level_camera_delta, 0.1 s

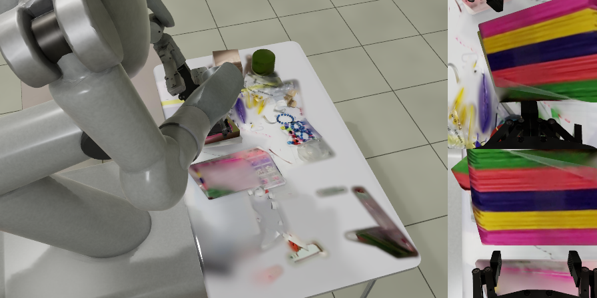R -30 1027 862, -10 96 27, 94 0 33, 69. L -54 1030 981, 50 81 -31, -87 47 -18, 0. Camera 1101, 0 78 62, 100 0 0

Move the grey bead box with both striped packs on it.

R502504499500501500500 L499500506501495501500
